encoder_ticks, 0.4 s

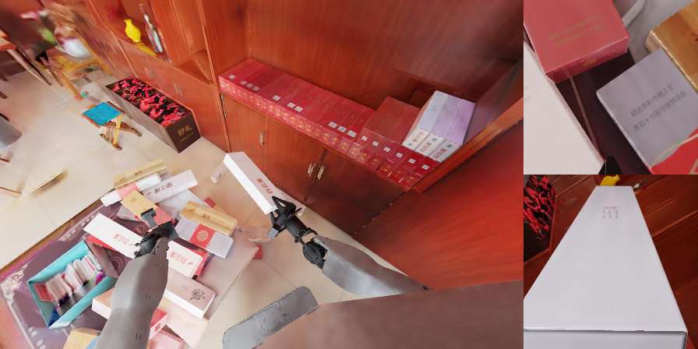R joints 23 -29 23 108 42 -4 -23, 453 -150 349, 97 25 4, 9 -50 86, 41. L joints 5 30 -26 -91 61 38 -39, 585 258 218, 58 6 -81, 12 -99 1, 0. Torso joints -307. Base. Head -26 55. Camera 180 28 998, 51 -25 -82, -44 -90 0
2314,1721,2306,3279,2527,2002,1792,41,2102,2394,1752,1011,2740,2483,1610,0,-307,0,0,2048,1751,2676

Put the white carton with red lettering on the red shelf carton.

2344,1726,2251,3324,2454,1996,1790,0,2107,2400,1744,1011,2750,2478,1603,0,-307,0,0,2048,1751,2677
